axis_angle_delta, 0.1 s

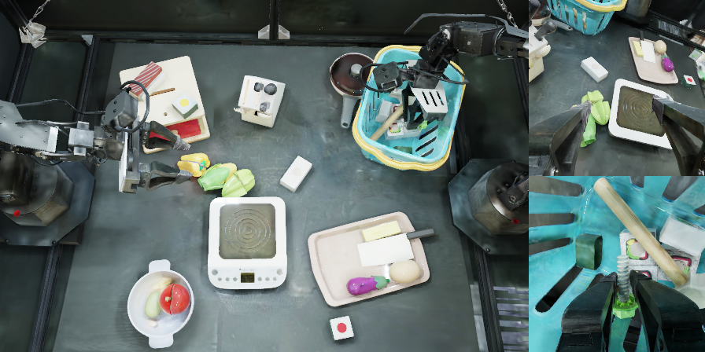R 174 -295 60, -28 11 -95, 96 7 -27, 10. L 21 155 181, 5 -93 -38, -93 -18 32, 60. Camera -287 18 895, 37 0 -93, 2 -100 1

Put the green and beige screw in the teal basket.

right position: -0.3 -0.3 -2.0; rotation: -0.25 0.92 -0.29 1.5; gripper: 0.0
left position: 0.0 0.0 0.0
